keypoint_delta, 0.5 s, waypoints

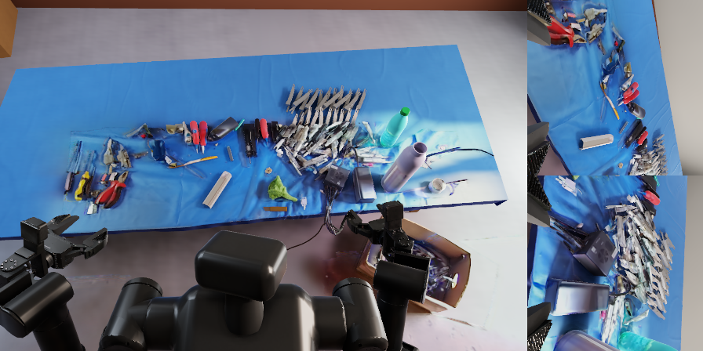R 331 1060 410, -18 58 80, 98 0 21, 82. L -470 924 312, 31 57 76, 92 0 -38, 82. Camera 1178, 0 90 44, 100 0 0

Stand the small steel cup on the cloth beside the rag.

R674510522568521525570521449 L500500500496500502504500498
